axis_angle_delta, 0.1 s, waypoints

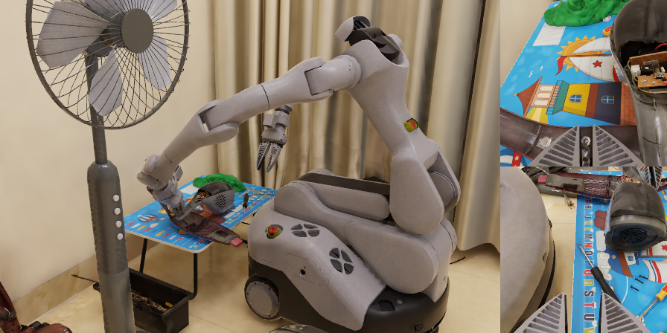R 448 -124 143, -6 61 -79, 100 10 0, 35. L 590 221 53, 31 -64 -70, -95 -27 -17, 10. Camera -689 1515 875, 56 -76 -34, -81 -59 0

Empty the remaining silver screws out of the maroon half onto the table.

right position: 0.0 0.0 0.0; rotation: -0.03 0.39 0.92 0.1; gripper: 3.6
left position: 0.0 0.0 0.0; rotation: 0.24 0.97 0.08 0.5; gripper: 0.0
